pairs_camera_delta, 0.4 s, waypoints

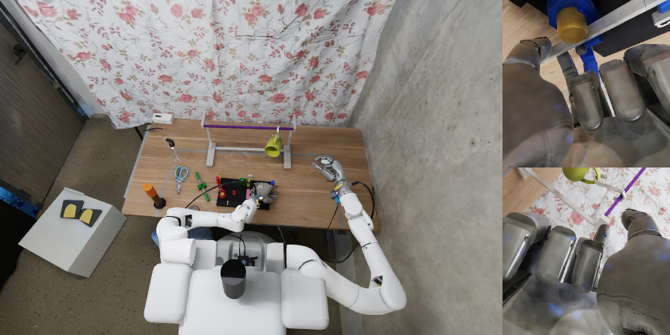R 304 -27 1262, -84 -26 48, -53 53 -66, 21, tips -60 -145 235, -56 -174 235, -29 -143 139, -8 -144 135, 11 -149 126. L 119 162 1509, 29 40 87, 2 -91 41, 8, tips -59 157 217, -58 174 218, -33 154 124, -12 156 120, 8 162 113. Camera 1420, 0 -51 -86

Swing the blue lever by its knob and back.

R: position x=+0 y=+0 z=+0 grip=+3 thumb thumb_x=+0 thumb_y=-1 thumb_z=+0 index index_x=+0 index_y=+1 index_z=+0 ring ring_x=+0 ring_y=+0 ring_z=+0 | L: position x=-1 y=-2 z=-1 rotation rx=+0.1 ry=+0.0 rz=+0.0 grip=+16 thumb thumb_x=-4 thumb_y=-7 thumb_z=+3 index index_x=-3 index_y=+7 index_z=+3
